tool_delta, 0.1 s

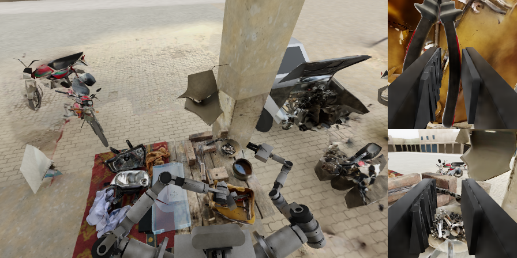R 427 1011 799, -79 5 61, 61 0 79, 22. L 219 1057 388, 29 95 9, 34 -1 -94, 17. Camera 1206, -1 72 70, 100 1 0

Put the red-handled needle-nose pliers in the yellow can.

R497501499500500500501 L503504501499500504486
